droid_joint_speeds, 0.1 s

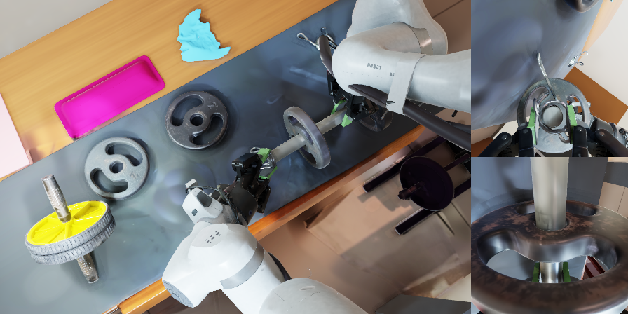R joints 3 29 -3 -110 15 123 81, 556 -262 74, -25 19 -95, -97 -2 25, 28. L joints 119 -38 -143 -126 -135 118 21, 556 -62 78, 41 -81 -42, 67 -5 74, 38. Camera 390 119 1005, 22 -14 -97, -53 -85 0

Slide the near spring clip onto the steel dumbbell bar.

[0.00, 0.01, 0.00, 0.01, 0.00, -0.01, 0.00, 1.00, -0.14, 0.07, -0.03, -0.03, -0.34, 0.32, 0.23, 1.00]
